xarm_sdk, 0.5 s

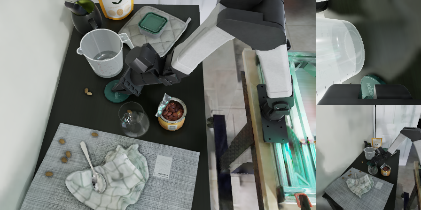R 504 -51 18, 72 -26 -64, -60 22 -77, 0. Camera 325 349 703, 4 -46 -89, -100 -8 0
arm.set_servo_cartesian([503.7, -50.5, 17.8, -129.9, 0.3, -109.9])
arm.set_gripper_position(0)

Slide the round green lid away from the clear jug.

arm.set_servo_cartesian([436.8, -61.5, 14.6, -131.2, 0.0, -99.4])
